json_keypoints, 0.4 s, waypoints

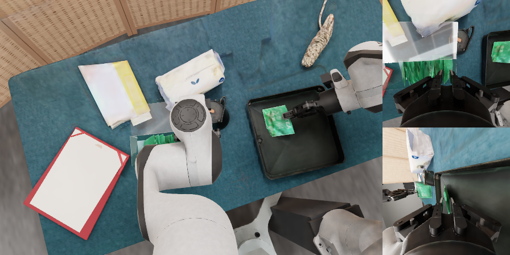R 400 -224 55, 8 82 -56, -11 -55 -83, 19. L 413 88 126, -1 -9 -100, -25 -96 9, 19. Camera 284 155 1022, 19 -6 -98, -32 -95 0
{"right": {"points": [391.0, -323.2, 122.3, 402.3, -213.6, 70.9, 398.2, -235.1, 38.9]}, "left": {"points": [414.2, 98.0, 245.7, 408.0, 68.8, 127.8, 417.8, 106.6, 124.5]}}

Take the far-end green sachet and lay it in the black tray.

{"right": {"points": [397.4, -322.7, 122.7, 410.8, -210.1, 76.0, 407.5, -237.9, 34.7]}, "left": {"points": [410.8, 97.7, 238.0, 403.1, 68.6, 120.1, 412.6, 106.4, 116.7]}}
